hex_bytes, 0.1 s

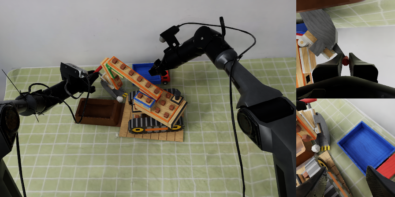R 1 578 495, -63 75 21, 57 26 78, 54. L -234 616 507, 57 35 75, -82 12 57, 11. Camera 711, -4 84 54, 100 5 0

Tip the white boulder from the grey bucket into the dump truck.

8008008008008008007468028067F47F97FC7FDEF0
